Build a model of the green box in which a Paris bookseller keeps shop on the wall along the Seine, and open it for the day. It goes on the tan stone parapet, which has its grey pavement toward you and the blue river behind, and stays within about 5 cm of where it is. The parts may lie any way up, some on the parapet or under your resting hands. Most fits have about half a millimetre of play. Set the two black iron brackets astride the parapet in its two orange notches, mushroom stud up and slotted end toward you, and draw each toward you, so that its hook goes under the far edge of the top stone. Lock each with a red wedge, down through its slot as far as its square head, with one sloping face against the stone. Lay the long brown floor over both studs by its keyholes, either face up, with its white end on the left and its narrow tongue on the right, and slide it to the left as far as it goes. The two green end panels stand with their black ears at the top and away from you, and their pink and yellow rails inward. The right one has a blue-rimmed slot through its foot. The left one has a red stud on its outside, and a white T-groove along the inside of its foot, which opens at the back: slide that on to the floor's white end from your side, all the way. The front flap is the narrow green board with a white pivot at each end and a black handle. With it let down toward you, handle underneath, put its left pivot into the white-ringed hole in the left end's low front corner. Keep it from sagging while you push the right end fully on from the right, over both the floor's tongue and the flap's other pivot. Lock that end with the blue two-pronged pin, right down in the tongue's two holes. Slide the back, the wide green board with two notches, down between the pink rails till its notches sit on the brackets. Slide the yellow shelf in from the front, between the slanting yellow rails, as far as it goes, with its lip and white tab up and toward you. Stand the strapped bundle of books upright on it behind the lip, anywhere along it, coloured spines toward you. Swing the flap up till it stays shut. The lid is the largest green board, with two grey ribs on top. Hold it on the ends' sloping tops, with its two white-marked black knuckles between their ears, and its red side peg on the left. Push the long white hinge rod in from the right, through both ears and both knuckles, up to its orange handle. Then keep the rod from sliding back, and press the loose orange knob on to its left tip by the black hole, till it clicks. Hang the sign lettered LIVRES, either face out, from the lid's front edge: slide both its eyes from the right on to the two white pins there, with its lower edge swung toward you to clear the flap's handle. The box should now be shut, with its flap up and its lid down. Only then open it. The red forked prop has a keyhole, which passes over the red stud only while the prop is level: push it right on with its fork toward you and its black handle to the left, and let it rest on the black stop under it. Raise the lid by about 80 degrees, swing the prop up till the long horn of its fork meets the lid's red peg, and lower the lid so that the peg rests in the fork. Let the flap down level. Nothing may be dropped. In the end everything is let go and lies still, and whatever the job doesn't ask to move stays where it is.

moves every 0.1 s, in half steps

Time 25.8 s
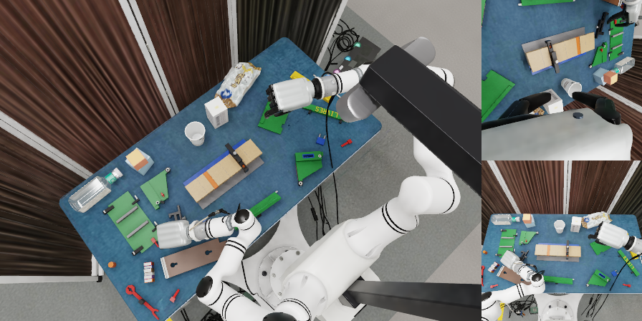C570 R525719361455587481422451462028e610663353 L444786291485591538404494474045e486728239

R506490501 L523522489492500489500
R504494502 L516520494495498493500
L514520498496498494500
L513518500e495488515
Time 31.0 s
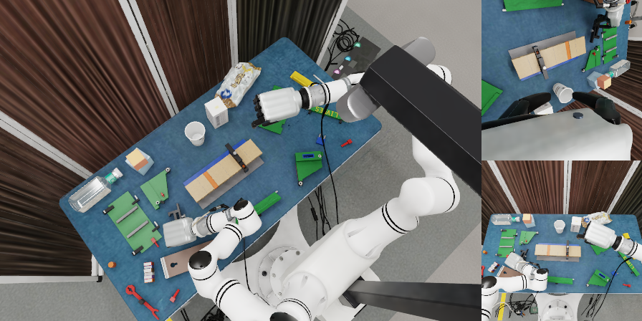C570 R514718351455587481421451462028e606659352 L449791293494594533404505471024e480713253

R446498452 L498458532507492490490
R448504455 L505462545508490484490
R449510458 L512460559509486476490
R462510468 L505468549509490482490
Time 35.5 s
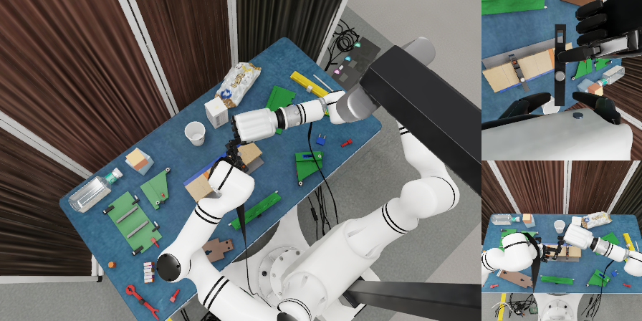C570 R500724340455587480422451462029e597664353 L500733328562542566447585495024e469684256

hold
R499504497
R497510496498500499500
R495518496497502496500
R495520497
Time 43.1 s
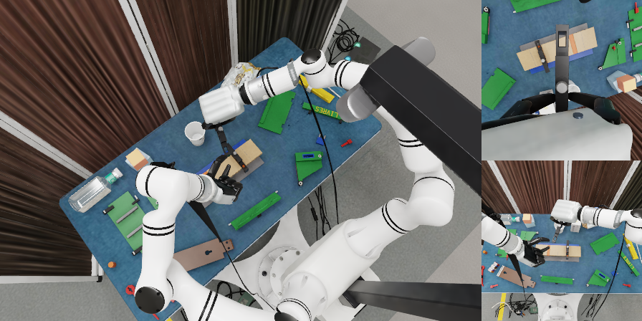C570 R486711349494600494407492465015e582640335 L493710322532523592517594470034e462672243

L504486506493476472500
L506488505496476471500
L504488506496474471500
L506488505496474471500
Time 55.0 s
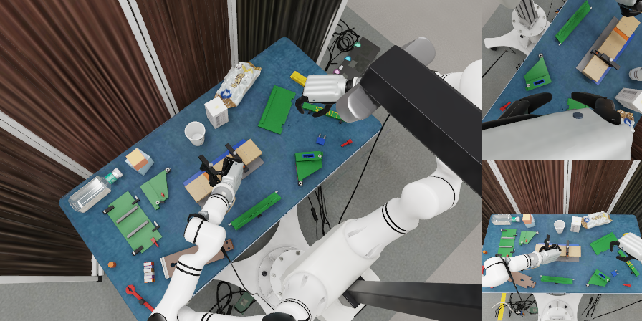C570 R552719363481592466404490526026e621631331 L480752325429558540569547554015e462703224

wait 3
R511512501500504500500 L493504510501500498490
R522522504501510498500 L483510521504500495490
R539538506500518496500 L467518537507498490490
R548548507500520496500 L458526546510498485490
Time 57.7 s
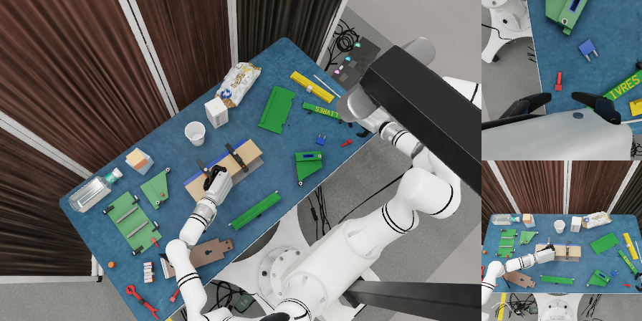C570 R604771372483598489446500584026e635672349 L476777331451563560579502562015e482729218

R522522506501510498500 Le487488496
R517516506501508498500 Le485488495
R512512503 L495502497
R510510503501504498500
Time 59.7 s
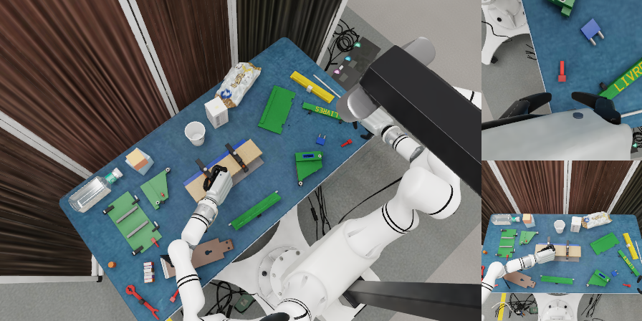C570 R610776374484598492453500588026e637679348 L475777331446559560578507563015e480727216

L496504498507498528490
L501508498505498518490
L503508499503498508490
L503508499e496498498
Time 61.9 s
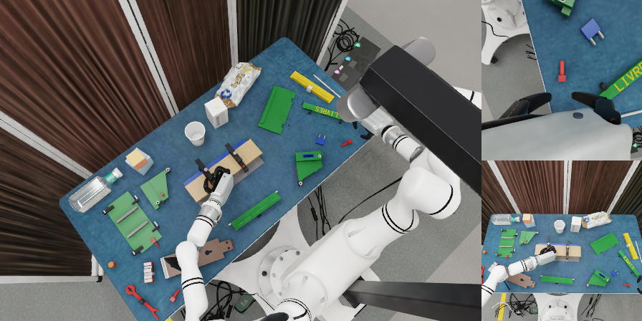C570 R610777374484598492453500588026e637679348 L475778331440551561576514563015e480727214

L496506498
L496510498
L500500500
L500500500500500500490
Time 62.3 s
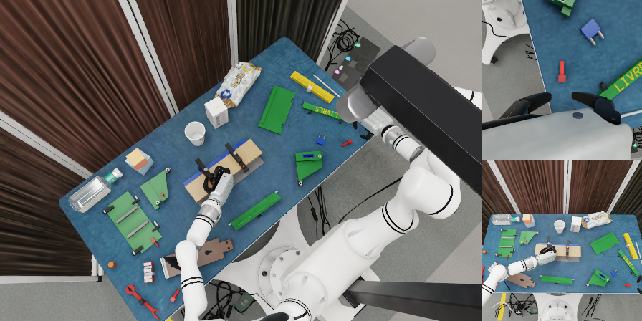C570 R610777374484598492453500588026e637679348 L475778331440551562577516562015e479726215

hold
hold
hold
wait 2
L500498500
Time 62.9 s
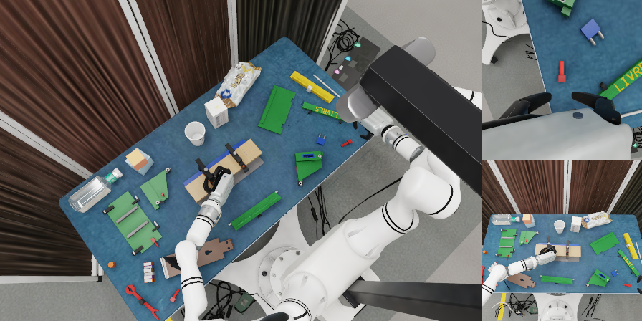C570 R610777374484598492453500588027e637679348 L475778331440550562577516562015e479726215

hold
hold
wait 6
L502498496
L501498494
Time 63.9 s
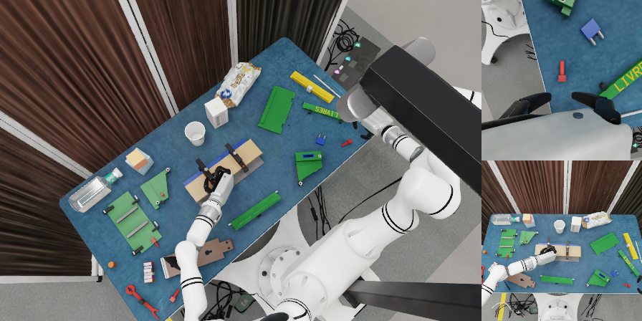C570 R610777374484598492453500588027e637679348 L475778331440551562577515562015e479726214

L498502495
L498506495
L499508497
L500510500
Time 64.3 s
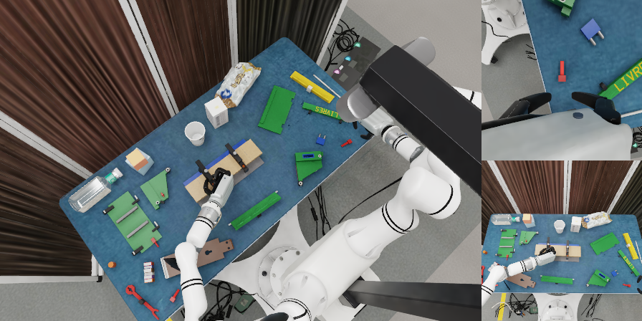C570 R610777374484598492453500588027e637679348 L475779330440550562577516562015e479726214

L502510501
L502510501e497498505
L501510503e497498507
L500514500
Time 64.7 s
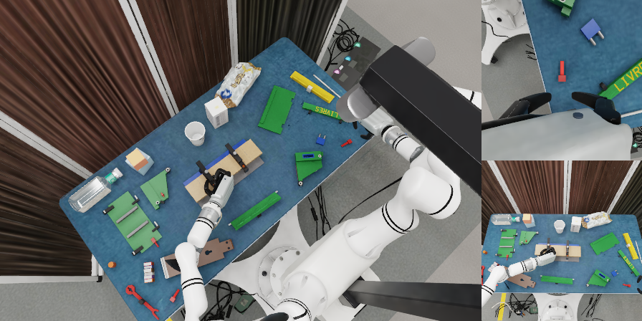C570 R610777374484598492453500588027e637679348 L475781330440550562577516562015e479726214

L499512502
L501510503
L501506503
L502508501
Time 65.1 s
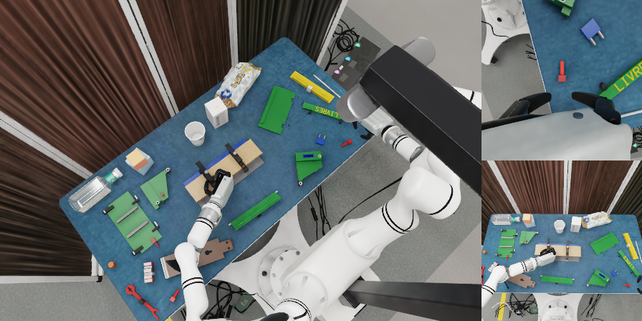C570 R610777374484598492453500588027e637679348 L475782330440550562577515562015e480727215

L500500500
hold
hold
hold
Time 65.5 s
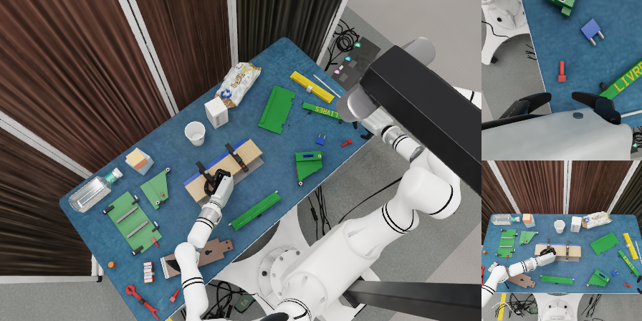C570 R610777374484598492453500588027e637679348 L475782330440551562577515562015e480727215

hold
L500502500
L500502500
L500504500
L502506501
L500510500
L500500500
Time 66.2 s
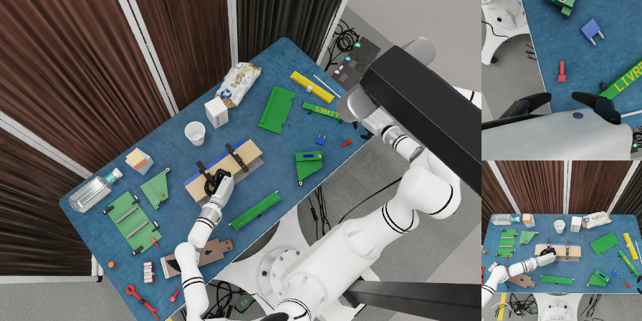C570 R610777374484598492453500588027e637679348 L475782330440550562577515562015e480727215

L500500500
hold
hold
hold
L502500501502502501490
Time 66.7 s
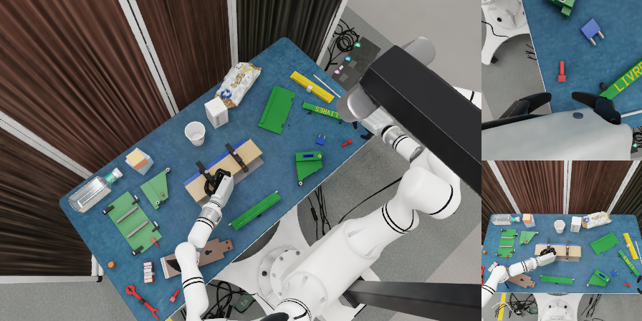C570 R610777374484598492453500588027e637679348 L475782330440551562577515562015e480727215

L504500502
L503502504
L505502504502502496490
L504502502506502492490
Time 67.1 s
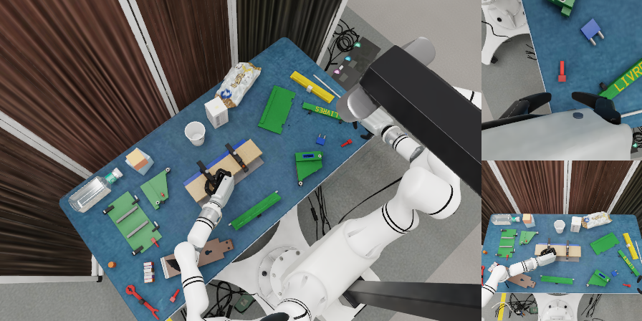C570 R610777374484598492453500588027e637679348 L475782331441550564578514561015e481728216

L502502501511500487490
L500502500511498487490
L500502500508498488490
L502502501503500493490e495498506
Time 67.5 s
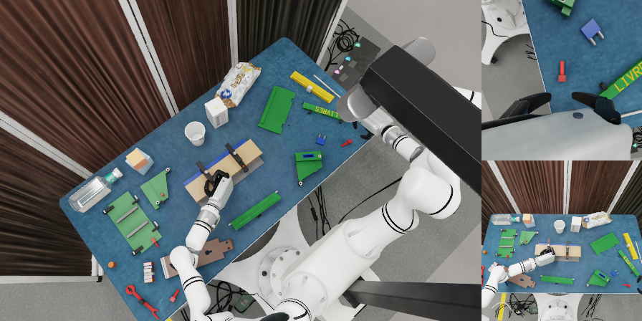C570 R610777374484598492453500588027e637679348 L475782331444550566578505562015e483730217

Le492494503
hold
hold
hold
L502500501500500500523
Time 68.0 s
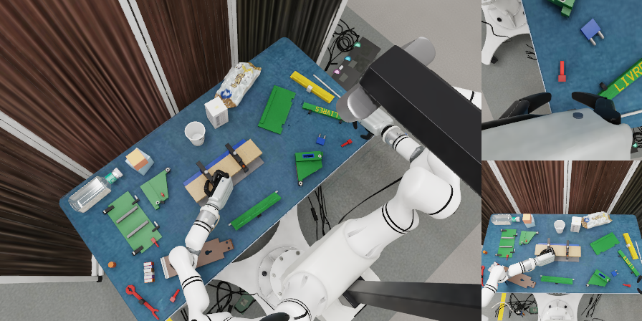C570 R610777374484598492453500588027e637679348 L475782331445551566578504562015e482729218

L502500501500500500523
L502500501502500501515
L502498501502500501505
hold
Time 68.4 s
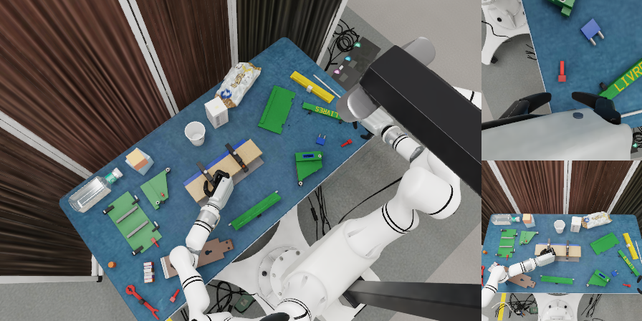C570 R610777374484598492453500588027e637679348 L475783331445550567579504562025e482729218

hold
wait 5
L497490505
L493480510
L487468518500502500496
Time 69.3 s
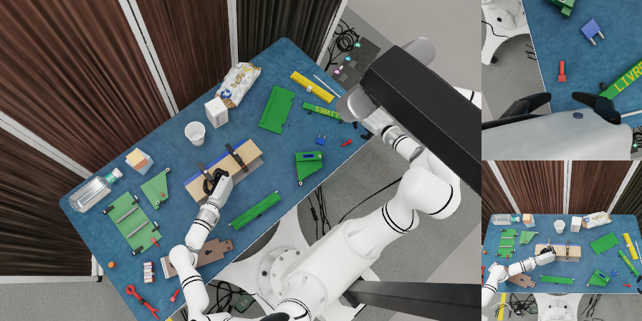C570 R610777374484598492453500588027e637679348 L475780332445551566578504562025e482728218

L482462524
L481468526501500503490
L482480524501500503490
L483492521500500500488
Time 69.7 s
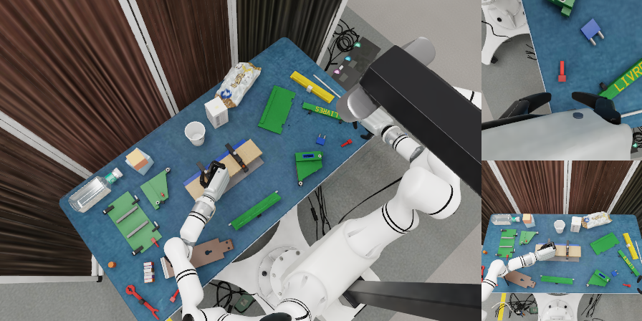C570 R610777374484598492453500588027e637679348 L472775337445550567578504562015e478726222

L482496518500500500493
L485500517500500500493
L488500516
L495500511e490488517
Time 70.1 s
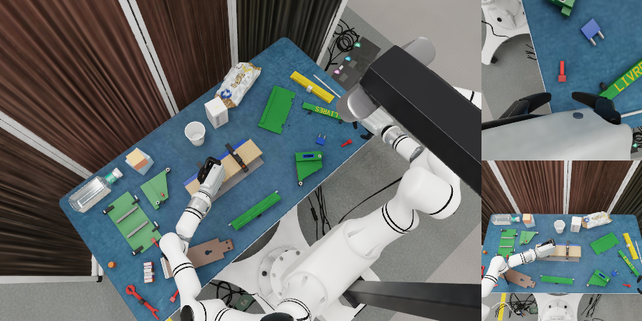C570 R610777374484598492453500588027e637679348 L469775340445550567578503562000e478724226

L499506506
L497516501
L496516500
L503510504
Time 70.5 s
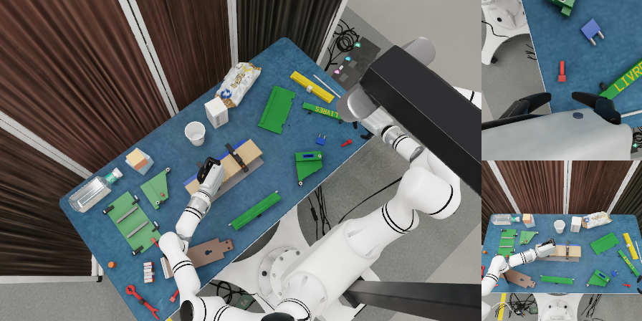C570 R610777374484598492453500588027e637679348 L468777340445550567578504562000e477724228

L503508504
L502506501
hold
hold
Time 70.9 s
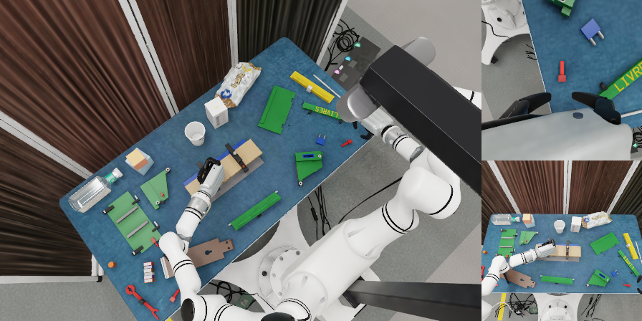C570 R610777374484598492453500588027e637679348 L468778340445550567578504562000e478724229

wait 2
L503500499
L504500497
L508500493
L508502488
L506504487
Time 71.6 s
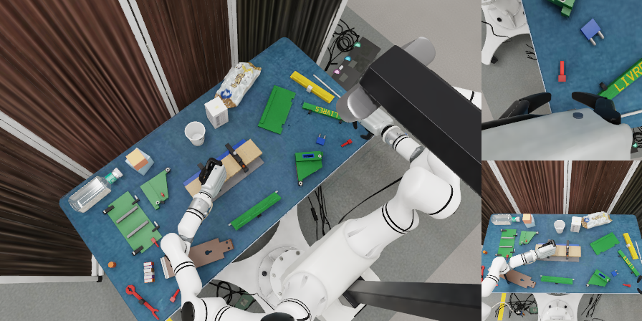C570 R610777374484598492453500588027e637679348 L469778340445550567578503562000e478725228

L503506488
L503506488
L500500500500500500500
L500500500
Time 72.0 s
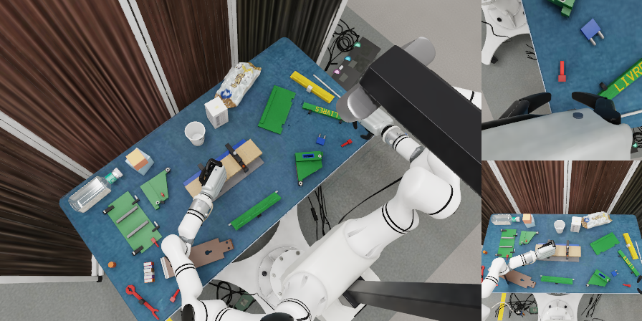C570 R610777374484598492453500588027e637679348 L470777339445550567578503562000e478725226

hold
hold
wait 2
L502502496
L503502495
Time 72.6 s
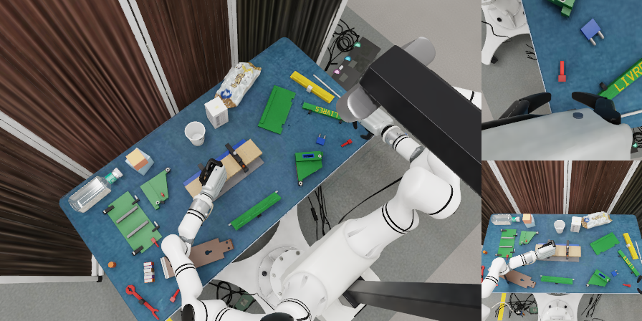C570 R610777374484598492453500588027e637679348 L470777339445550567578502562000e478725226

L503504493
L503506493
L500500500
hold
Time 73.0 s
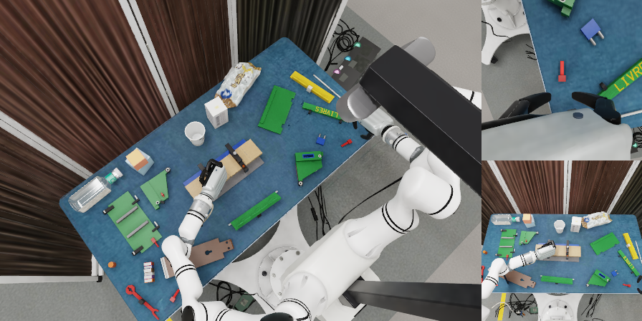C570 R610777374484598492453500588027e637679348 L470777339445550567578502563000e478725225

hold
hold
hold
R500512500 L497500501
R500526500 L496500505
